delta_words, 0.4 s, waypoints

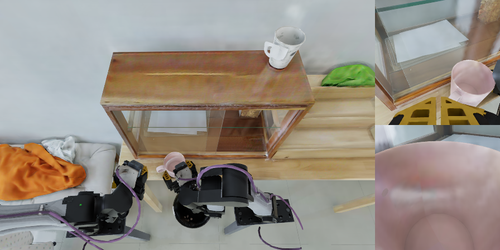R -67 858 288, -48 22 85, 87 -1 49, 76. L -169 722 241, 41 35 84, 90 1 -44, 0. Camera 889, -2 87 49, 100 3 0

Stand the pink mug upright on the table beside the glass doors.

R right 1 down 3 tipright 1 open 15 L down 1 ccw 1
